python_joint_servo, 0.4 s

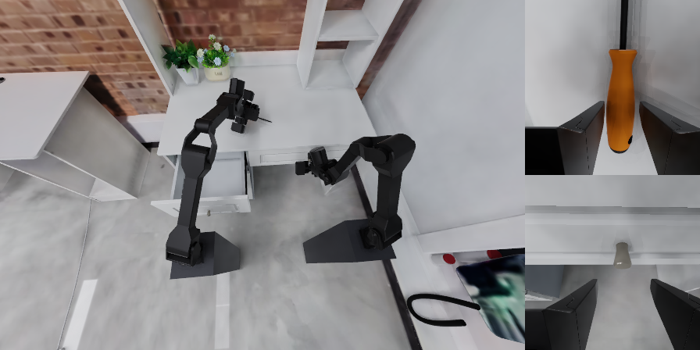R joints 24 126 37 37 16 18, 374 -201 -101, 66 -2 -75, -1 -100 2, 46. L joints -18 150 127 -28 4 97, 614 100 19, 58 -26 -77, -69 35 -63, 30. Camera -50 78 666, 45 -4 -89, -8 -100 0
right.servo_j([0.411, 2.199, 0.651, 0.654, 0.284, 0.313])
right.gripper.move(0.046)
left.servo_j([-0.312, 2.612, 2.211, -0.485, 0.074, 1.690])
left.gripper.move(0.030)

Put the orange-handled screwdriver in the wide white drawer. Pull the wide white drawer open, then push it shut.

right.servo_j([0.377, 2.303, 0.781, 0.635, 0.269, 0.277])
right.gripper.move(0.035)
left.servo_j([-0.313, 2.640, 2.242, -0.490, 0.071, 1.692])
left.gripper.move(0.031)
